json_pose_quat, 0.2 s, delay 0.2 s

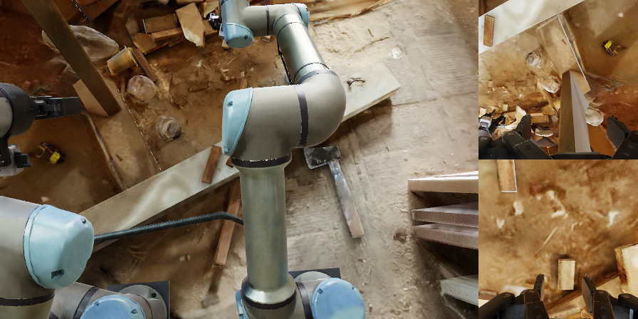R 858 -60 92, 22 2 -97, 23 97 7, 46. L 381 293 512, 50 0 -87, -1 100 0, 87. Camera 75 -1 1067, 32 -6 -95, -7 -100 4
{"right": {"position": [0.858, -0.060, 0.092], "rotation": [0.110, 0.121, 0.986, 0.024], "gripper": 0.046}, "left": {"position": [0.381, 0.293, 0.512], "rotation": [0.257, -0.004, 0.966, 0.000], "gripper": 0.087}}

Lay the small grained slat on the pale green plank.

{"right": {"position": [0.865, -0.054, 0.084], "rotation": [0.108, 0.120, 0.987, 0.023]}}
